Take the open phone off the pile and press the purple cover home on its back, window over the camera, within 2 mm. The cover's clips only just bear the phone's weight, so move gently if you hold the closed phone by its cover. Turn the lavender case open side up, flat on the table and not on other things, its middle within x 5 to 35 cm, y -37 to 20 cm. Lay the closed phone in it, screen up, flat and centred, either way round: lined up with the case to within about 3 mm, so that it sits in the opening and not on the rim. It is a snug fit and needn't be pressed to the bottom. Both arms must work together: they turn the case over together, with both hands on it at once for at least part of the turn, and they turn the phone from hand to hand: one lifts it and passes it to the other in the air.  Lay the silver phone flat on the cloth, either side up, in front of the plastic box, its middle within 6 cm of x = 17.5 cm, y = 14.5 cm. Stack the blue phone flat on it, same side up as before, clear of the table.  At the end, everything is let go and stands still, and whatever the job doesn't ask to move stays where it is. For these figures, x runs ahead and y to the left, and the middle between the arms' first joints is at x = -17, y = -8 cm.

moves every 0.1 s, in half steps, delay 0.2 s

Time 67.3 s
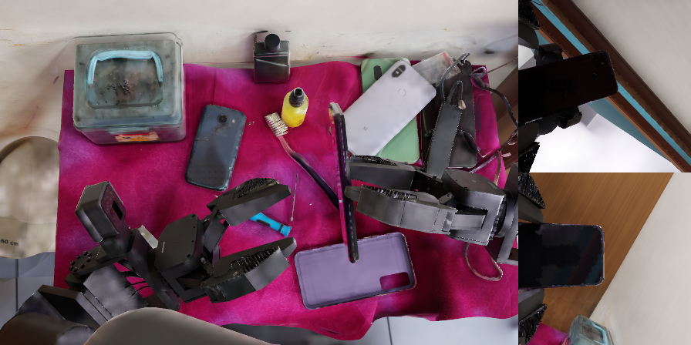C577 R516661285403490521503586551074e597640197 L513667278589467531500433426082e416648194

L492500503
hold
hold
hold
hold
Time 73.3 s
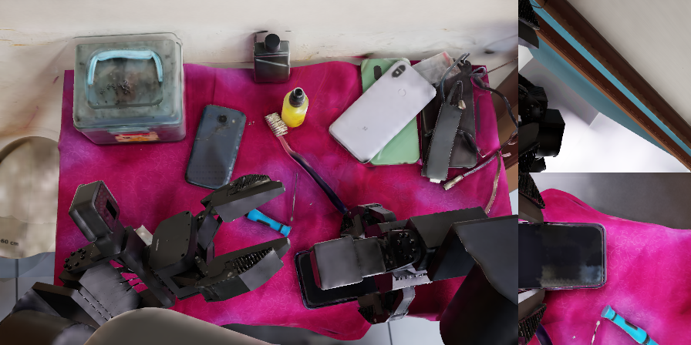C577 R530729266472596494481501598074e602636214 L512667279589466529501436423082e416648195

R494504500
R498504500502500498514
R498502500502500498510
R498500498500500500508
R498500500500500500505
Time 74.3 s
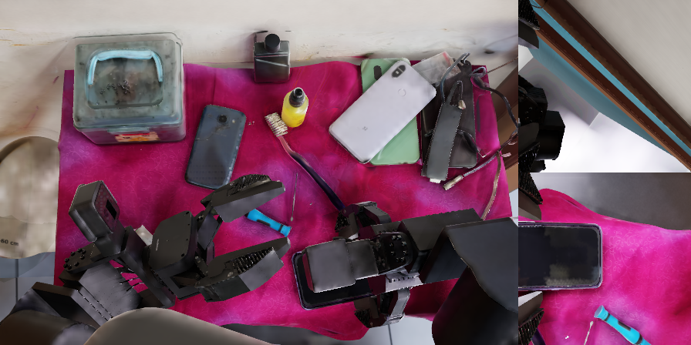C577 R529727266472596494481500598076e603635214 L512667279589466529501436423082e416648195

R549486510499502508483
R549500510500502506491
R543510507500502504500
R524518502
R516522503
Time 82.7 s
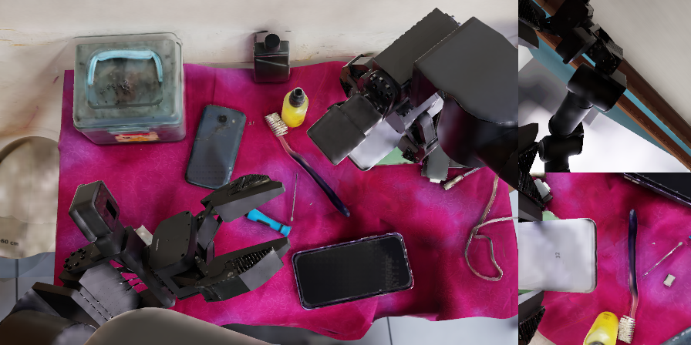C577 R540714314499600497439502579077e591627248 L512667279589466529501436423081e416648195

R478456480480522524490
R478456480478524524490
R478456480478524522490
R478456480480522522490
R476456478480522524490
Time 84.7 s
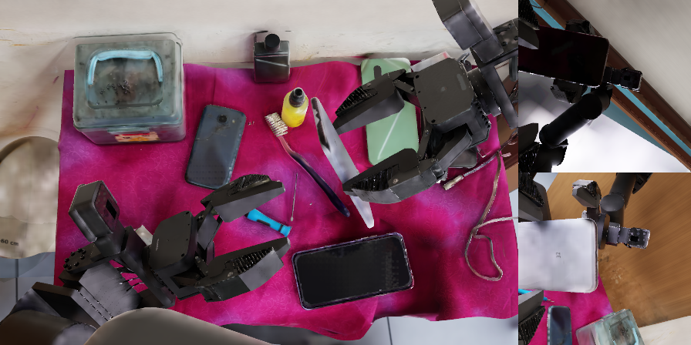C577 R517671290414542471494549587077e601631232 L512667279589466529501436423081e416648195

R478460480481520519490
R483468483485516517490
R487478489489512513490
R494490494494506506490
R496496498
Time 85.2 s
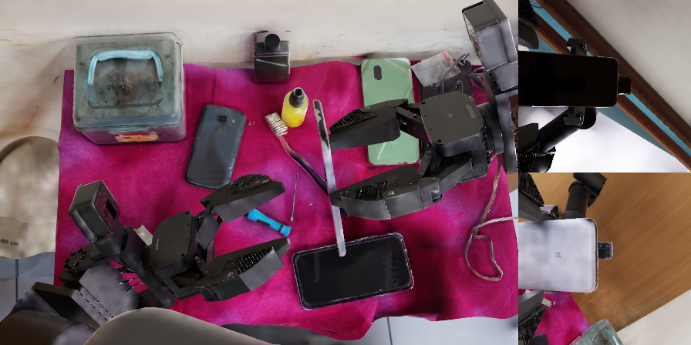C577 R512662285404522481499562578077e601635222 L512667279589466529501436423081e416648195

hold
hold
L508498503
L517496507
L516494505
L514494503
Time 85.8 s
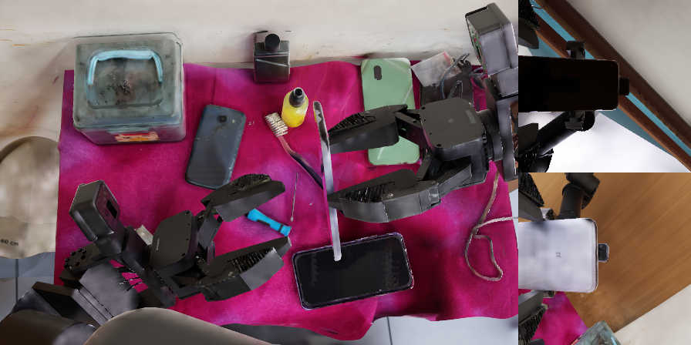C577 R511661284404520482499564577077e601636221 L513667279589466530501436423081e416648195

L516494505
L519492507
L516492505
L514492505
L514494505
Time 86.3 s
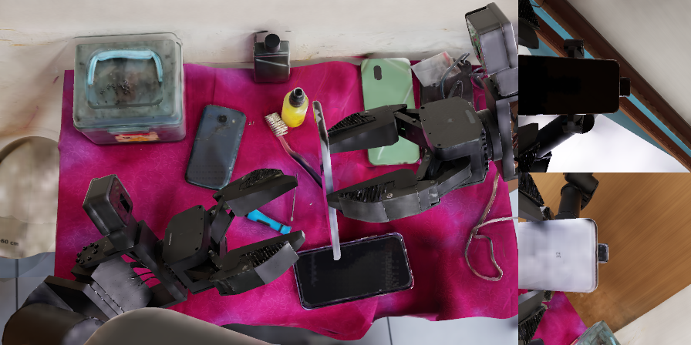C577 R511661284404520482499564577077e600636221 L516666280589466530501436423081e417649196

L514494503e497502514
L510496501e493502515
L508496501
L508496503
L510496503502500498500
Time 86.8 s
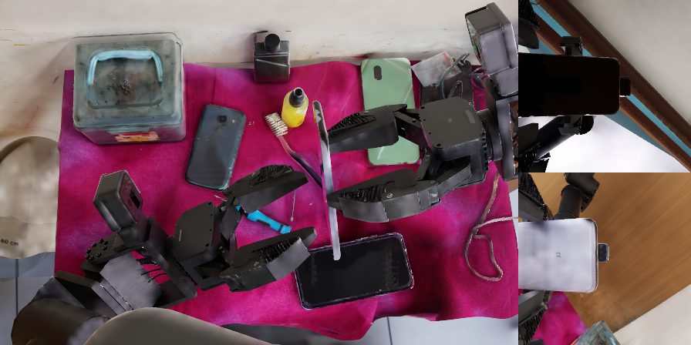C577 R511661284404520482499564577077e600636221 L518665281589466530501436423081e418649198

L510494503
L510494503
L510494503
L512494503
L510494503e495500512
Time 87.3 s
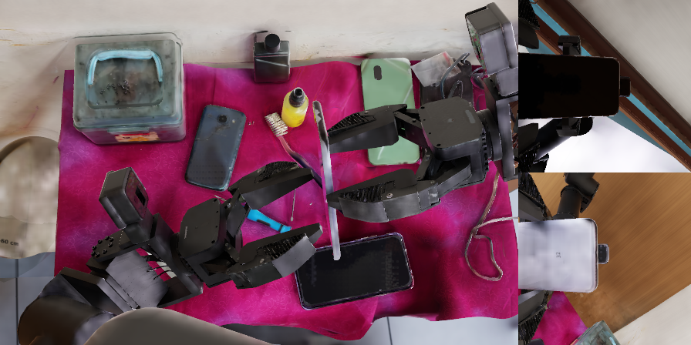C577 R511661284404520482499564577077e600636221 L520664282589466530501436423081e418650199

L510494503500500500480e493500513
L510498501500500500480
L506498500500500500483
L504496500500500500486
L504496500500500500486
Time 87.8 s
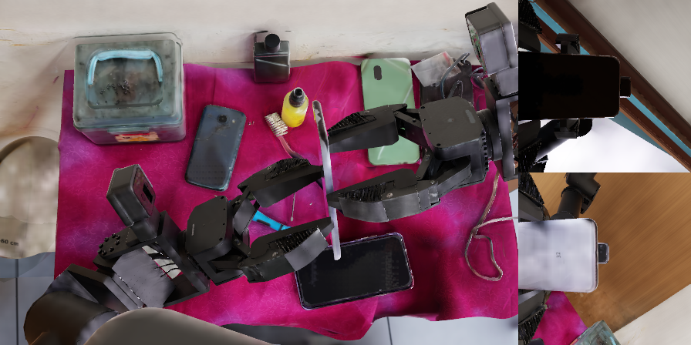C577 R511661284404520482499563577077e600636221 L522664282589466530501436423076e418650200

L504498500500500500486
L504498500
L504498500
L504498500
L504498500
L504498500
L504498500
L504498500
L504498500
L504498500
L504498500
L504498500
L504498500
L504498500
L504498500
L504498500
R500500500500500500514 L504498500
R500500500500500500507 L504498500
R500500500500500500506
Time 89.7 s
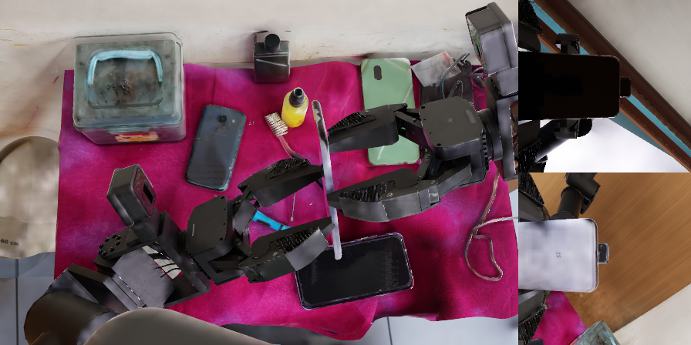C577 R511661284404520482499563577077e600636221 L522664283589466530501436423077e418650200

L498496502
hold
hold
hold
hold
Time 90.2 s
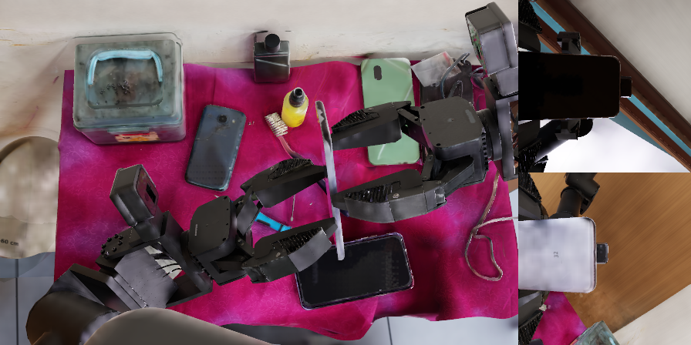C577 R511661284404520482499564577083e601635220 L522663282589466530501436423076e418650200

R502500500
R504500500
R516498503
R526494504
R551490508
R569486507
R553492508
R544494505
R544490501
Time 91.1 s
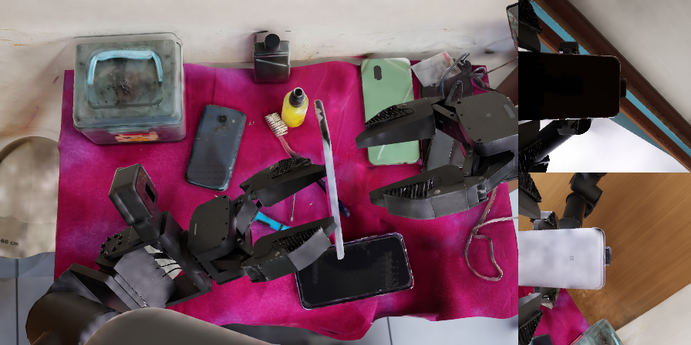C577 R521659285404520482498563577083e605632219 L522663283589466530501436423076e418650201

R548492504
R538492503
R530494504
R518496503
R516498503
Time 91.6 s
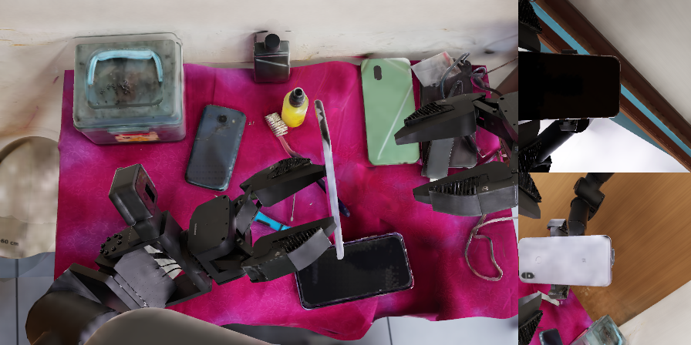C577 R531657285404520482498563577083e609628218 L522663283589466530501436423076e418650201

R516496501
R518498503
R518496503
R518496503
R518496503
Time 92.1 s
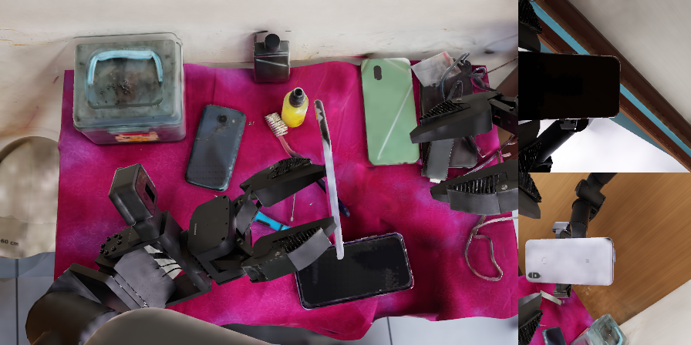C577 R535656285404520482498564577083e610627218 L522663283589466530501436423076e418650201

R512498501
R506500502
hold
hold
hold
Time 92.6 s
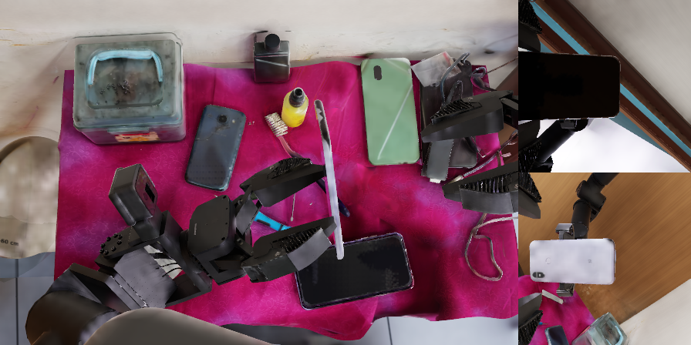C577 R537656285404520482499563577083e611626217 L522663282589466530501436423076e418650201

L502502498e502500500
L504504494504504504490e502500500
L507508485509506507490e502500500
L511510483513508513490e504500500
L514516477515512517490e504502498
L512524475518514521490e506502498
L508536473520514525490e506502498
L502546476520514529490e506500498
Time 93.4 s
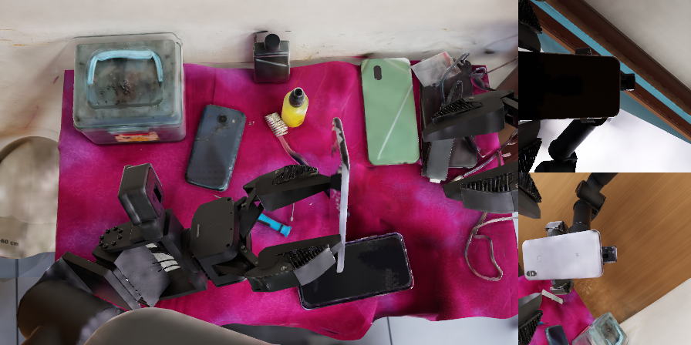C577 R537656285404520482499563577083e611626217 L525667277595475517501446416076e419650201

L496558478520514533490e506500496
L487568485519514539490e506502498
L475578494519514543490e506502498
L460582503517510545490e506502498
L447588512515508547490e506502496
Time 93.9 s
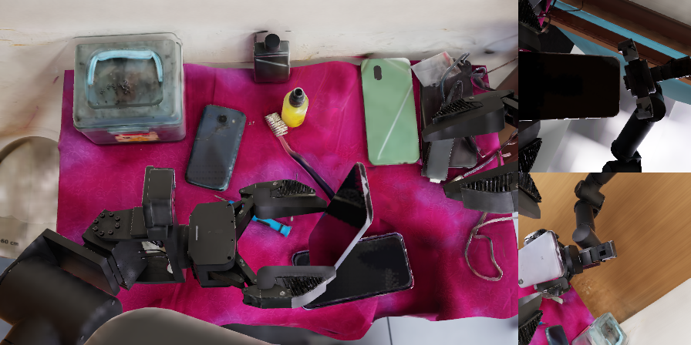C577 R537656285404520482499563577083e611626217 L523684272600505501503463407076e420651200

L431590519514506549490e508502495
L418590528510502551490e508502495
L404584533508496552490e506500496
L390576536508494550490e506500494
L380568537506492550490e506500494
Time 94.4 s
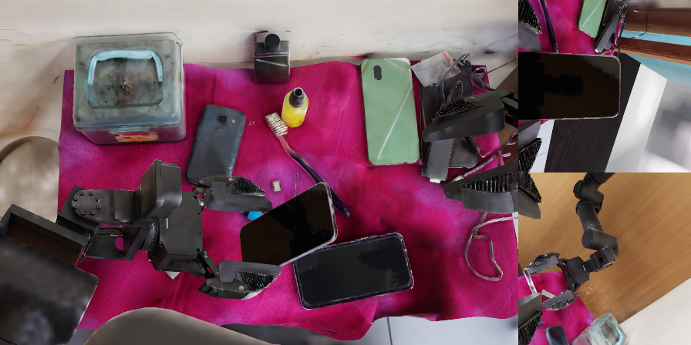C577 R537656285404520482499563577083e611626217 L506705276589545498511476404076e421651200

L375556539504488550490e506500496
L374544537501486546490e506500496
L374532531501484542490e506500496
L378522527501482540490e506500494
L387512522501482536490e504500496
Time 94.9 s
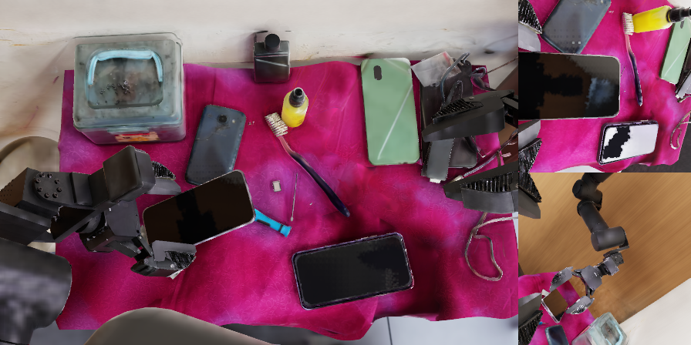C577 R537656285404520482499563577083e611626217 L471721286558581508529488405076e422651199

L399506517500484530490e504500496
L413502512500486524490e504500496
L428500507499488520490e504500496
L450498504501490514490e504500496
L472500502501494508490e502500496
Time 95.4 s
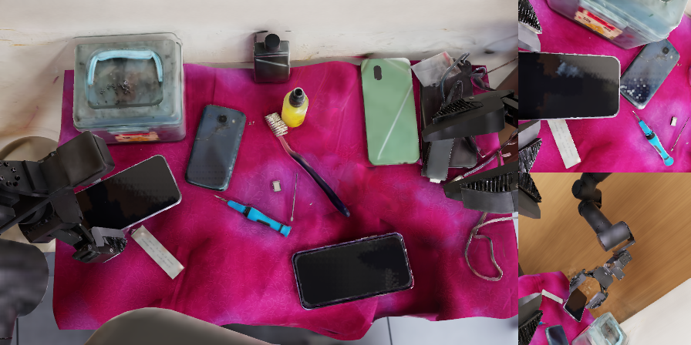C577 R537656285404520482499563577083e611626217 L448722290536592514542497409076e423651198

L490502499e502500498
L498502498
hold
hold
hold
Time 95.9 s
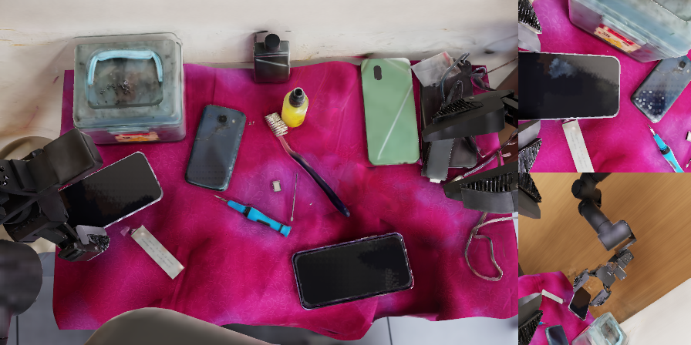C577 R537656285404520482499563577083e611626217 L443722291531594515545500411076e422651198

L500510500
L498518502
L500524504e477496510
L502526506e471494512
L500528502
L502520502
L502520502
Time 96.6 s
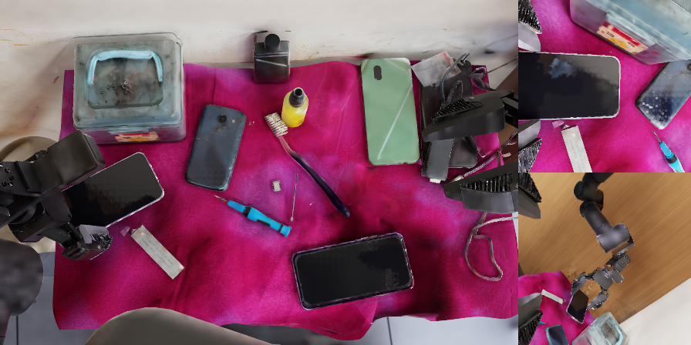C577 R537656285404520482499563577083e611626217 L443727291530594515546500411076e420650200

L502520504e483496509
L504518500e479494510
L500510500500502502514
L500508500500500500506
L500506498500500500505
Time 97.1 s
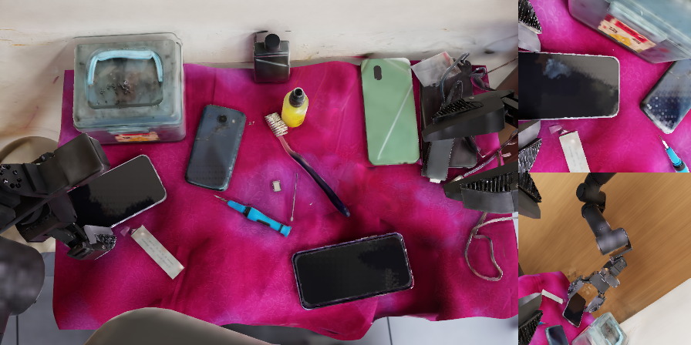C577 R537656285404520482499563577083e611626217 L443731292530594515545500411077e418650201

hold
L500498498
L500494498
L500482498500500500494e480494501
L498474496498500500494e476492502
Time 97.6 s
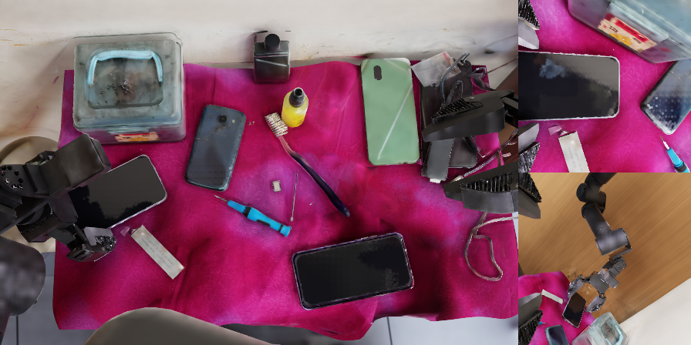C577 R537656285404520482499563577083e611626217 L443731292531594516545500411082e417650201

L500474496500502502495
L502474494
L501474492
L500480494
L500488496
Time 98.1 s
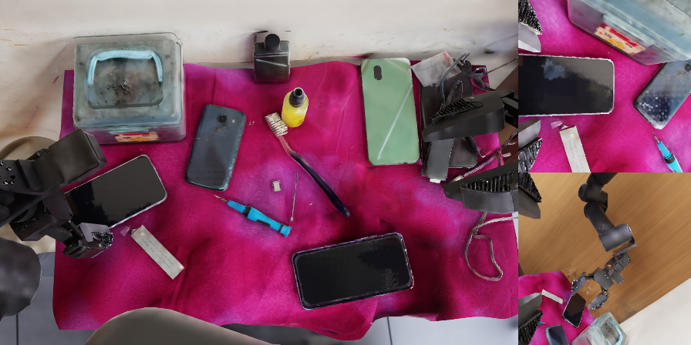C577 R537656285404520482499563577083e611626217 L443724292530594516546500411076e414649201

L498494494
L498498496
L498502496
hold
hold
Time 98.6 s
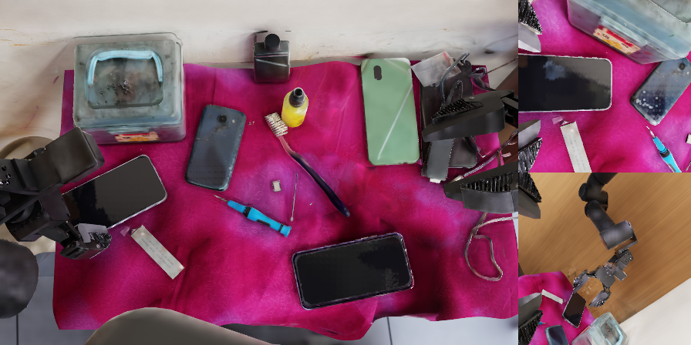C577 R537656285404520482499563577083e611626217 L443723291530594516545500411076e414649200

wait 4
L508500503500498498500e504502502
L529502512504492494500e514506501
L558502524509482489500e530510498
L584502528513476485500e544514495
L600498529513472483500e554516496
L606494524511468485500e560516496
L606490518509466487500e564514497
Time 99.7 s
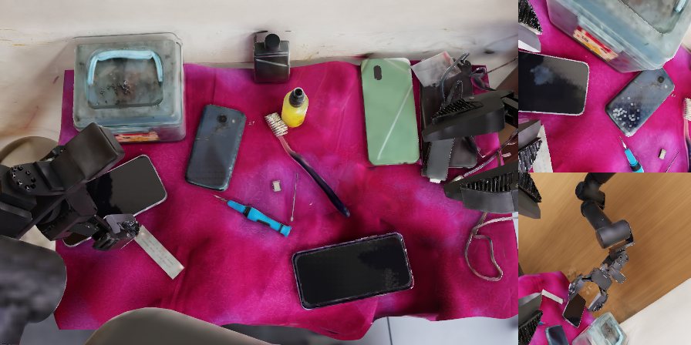C577 R537656285404520482499563577083e611626217 L456724297533590529560503420076e421651200

L603490509505470488500e564510497
L592490499501474490500e560508500
L578488496499478492500e552506502
L564486493498484494500e540504503
L540490495498492496500e526502502
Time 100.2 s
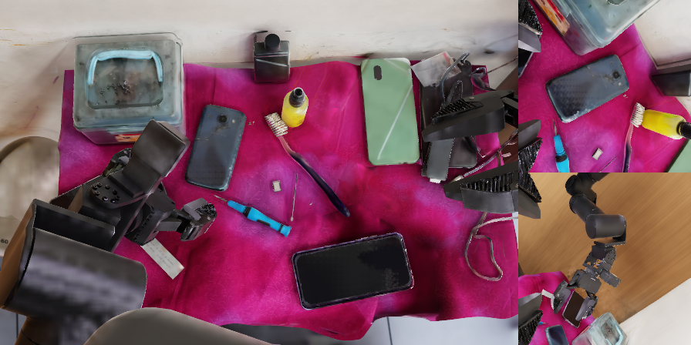C577 R537656285404520482499563577083e611626217 L475722299530586541578502438076e433653199

L520492501e512500501
L508496501
L504498502
L506498502
L504498502
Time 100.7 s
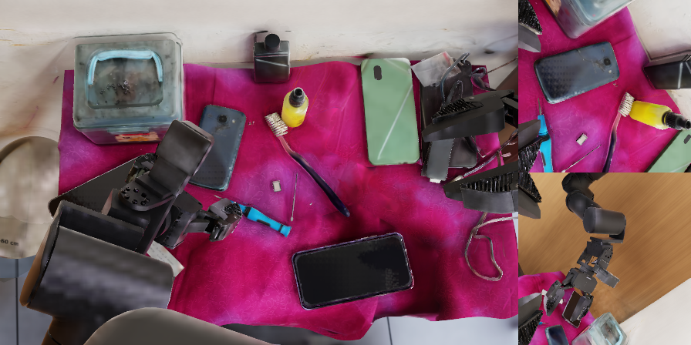C577 R537656285404520482499563577083e611626217 L482721298530586541582500442076e439653199

L504498502
L504498502
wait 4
L500502504500496500500
L500504506498490502500
L499510514496480502500
L499514520494472502500e516504531
L502516522492470503500
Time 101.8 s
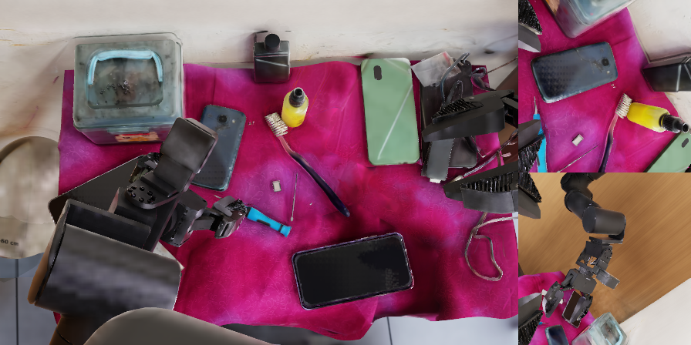C577 R537656285404520482499563577083e611626217 L482722300526587543586500448076e441654201

L500514526492470503500
L497510520496478502500
L499514516496484500500
L499520516496486500500
L499516516498488500500
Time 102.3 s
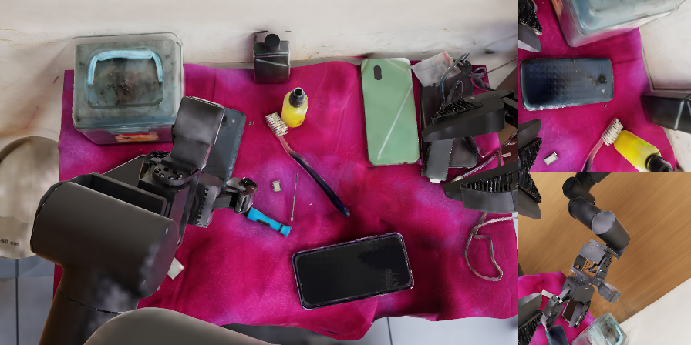C577 R537656285404520482499563577083e611626217 L483725304515589543595500467076e444655208

L499516514498494500500
L501518510
L499514510500498500500e479500520
L498510506500498500475e473500516
L494508502500500502475
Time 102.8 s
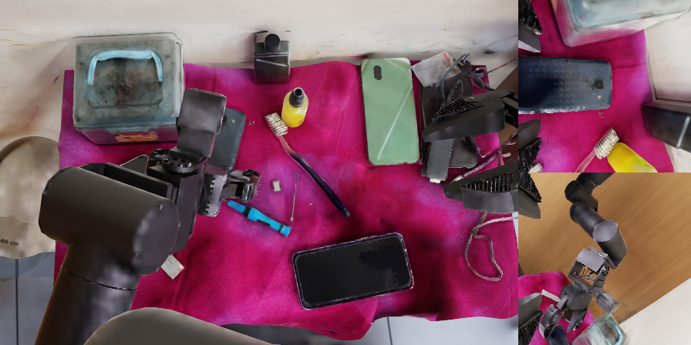C577 R537656285404520482499563577083e611626217 L484730307512590542597499474076e443655213

L498504502500500502479
L498504498500500500485
L498502498500500500485e484500507
L498502498500500502485
L496490496
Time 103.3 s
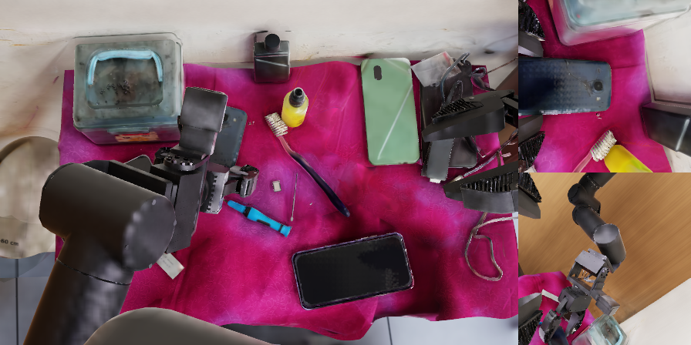C577 R537656285404520482499563577083e611626217 L484731308512590542597499475066e440655215

L498480494
L500472496e477498508
L502468496e473498510
L496472498
L500480500
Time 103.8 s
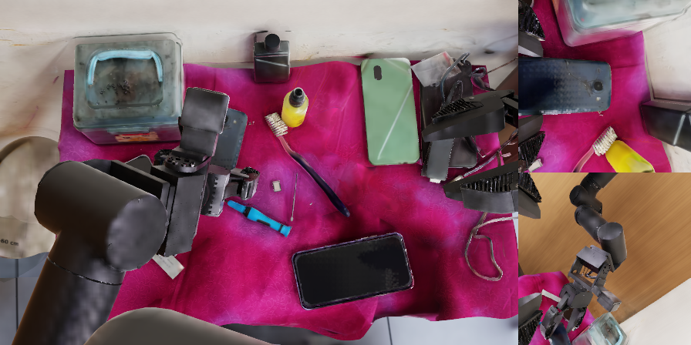C577 R537656285404520482499563577083e611626217 L484727306511590542597500475066e438655215

L498486500
L500492498e483498509
L502496500e481498509
L496500502
hold
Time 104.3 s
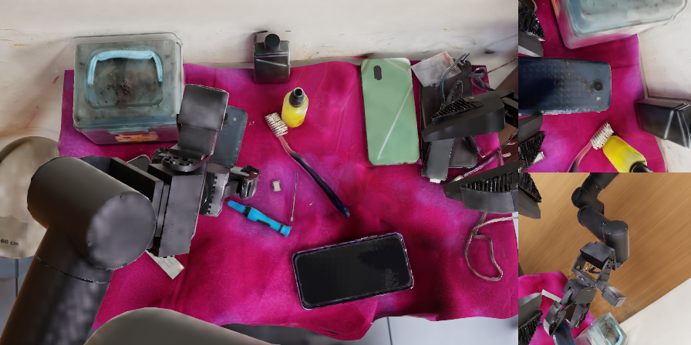C577 R537656285404520482499563577083e611626217 L484723306511590542597500474066e435654216

hold
hold
hold
hold
hold
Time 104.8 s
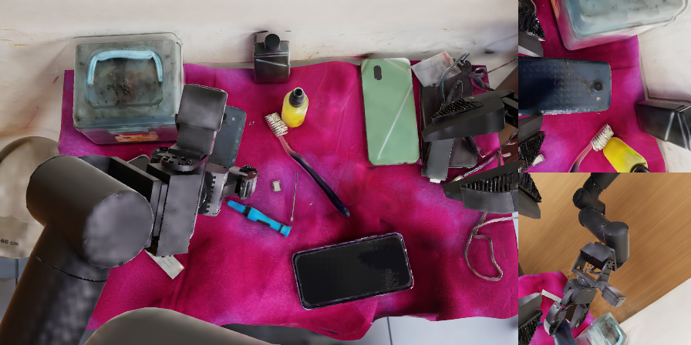C577 R537656285404520482499563577083e611626217 L483723306511590542597500474066e434654216

Le500500500
L500500500500502498490e500500496
L502502500502504498490e501500492
L498504496504504500490e501500486
L501504492504506498490e503500480
L503504492504510496490e504500476
L499504492504512498490e504500474
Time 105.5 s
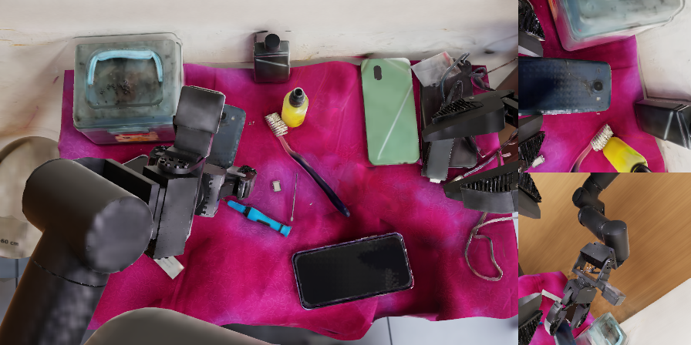C577 R537656285404520482499563577083e611626217 L483724306513589544596500471066e434654214

L495502488506512498490e504500470
L495500486506512498490e503498466
L495500480504514500490e505498464
L492496478502516500490e505498466
L490494475502516500490e505496464
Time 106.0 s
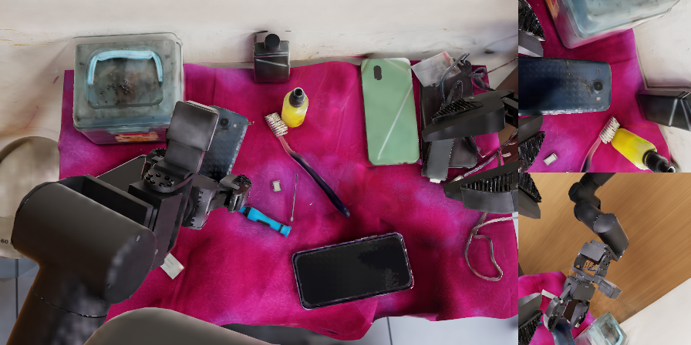C577 R537656285404520482499563577083e611626217 L482724304520586547592500461066e434654207

L486492471500514500490e505494460
L483490465498514500490e505494460
L481486463498514502490e503494462
L479486461498514502490e503492462
L479484459496514502490e503492464
